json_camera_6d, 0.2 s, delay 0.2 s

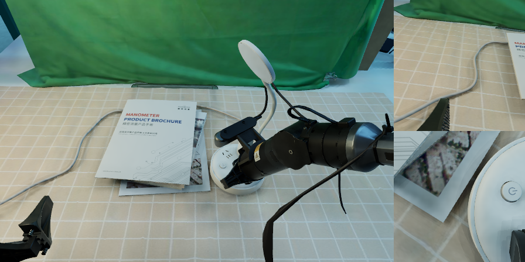R 90 95 555, -28 36 89, 81 -41 42, 0. L -290 124 384, -8 -54 84, 99 -13 1, 100. Camera 514, 3 -69 -72
{"right": {"position": [0.090, 0.095, 0.555], "rotation": [-0.517, -0.837, 0.179, 0.809, -0.410, 0.422], "gripper": 0.000}, "left": {"position": [-0.290, 0.124, 0.384], "rotation": [-0.100, -0.833, -0.544, 0.992, -0.128, 0.013], "gripper": 0.100}}

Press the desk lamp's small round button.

{"right": {"position": [0.096, 0.117, 0.563], "rotation": [-0.537, -0.807, 0.245, 0.808, -0.408, 0.425], "gripper": 0.000}, "left": {"position": [-0.290, 0.124, 0.384], "rotation": [-0.100, -0.833, -0.544, 0.992, -0.128, 0.013], "gripper": 0.100}}
